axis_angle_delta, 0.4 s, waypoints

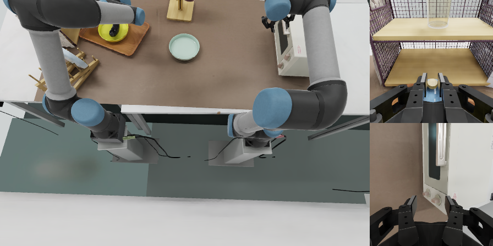R 421 -423 280, -2 -50 -87, -2 -87 50, 45. L 623 590 108, 6 91 -41, 100 -6 0, 17. Camera -280 4 1004, 29 0 -96, 3 -100 1

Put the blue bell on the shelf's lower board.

right position: 0.0 0.0 0.0; gripper: 4.5
left position: 0.9 5.4 -1.3; rotation: 0.13 -0.05 -0.99 0.1; gripper: 0.0
